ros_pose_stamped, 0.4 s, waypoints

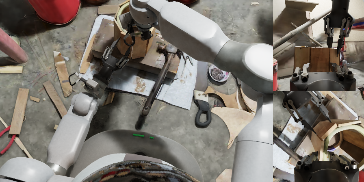R 568 98 326, 17 6 -98, 82 54 18, 26. L 535 160 299, 95 -31 3, -31 -95 1, 52. Camera 118 19 1265, 23 5 -97, 22 -98 0
right_pose: {position: {x: 0.5679, y: 0.0982, z: 0.3256}, orientation: {x: 0.476, y: 0.874, z: 0.069, w: 0.062}}
right_gripper: {position: 0.0258}
left_pose: {position: {x: 0.5345, y: 0.1598, z: 0.2992}, orientation: {x: 0.688, y: -0.105, z: 0.709, w: 0.115}}
left_gripper: {position: 0.0517}

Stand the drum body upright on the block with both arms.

right_pose: {position: {x: 0.5656, y: 0.0988, z: 0.3247}, orientation: {x: 0.462, y: 0.880, z: 0.065, w: 0.081}}
right_gripper: {position: 0.0000}
left_pose: {position: {x: 0.5334, y: 0.1585, z: 0.2936}, orientation: {x: 0.674, y: -0.085, z: 0.724, w: 0.116}}
left_gripper: {position: 0.0099}
